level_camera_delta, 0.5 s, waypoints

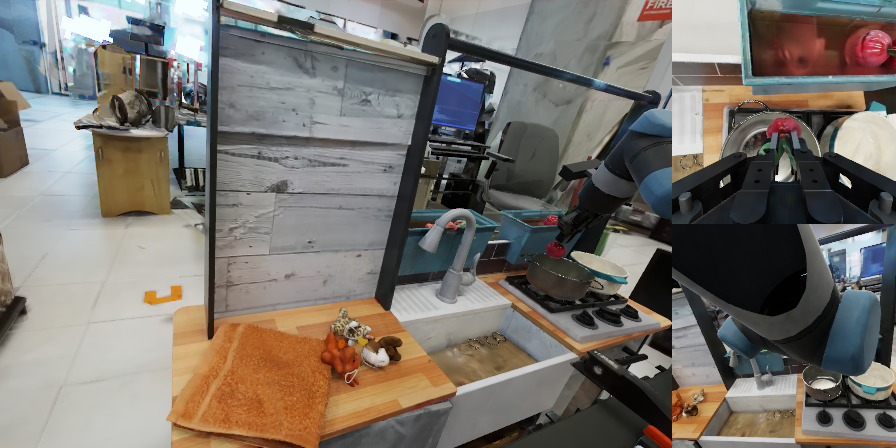R 576 224 694, 8 90 44, 92 -23 31, 9. Camera 504, 6 37 93, 99 -15 0

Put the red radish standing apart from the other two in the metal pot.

R509565475499500500491
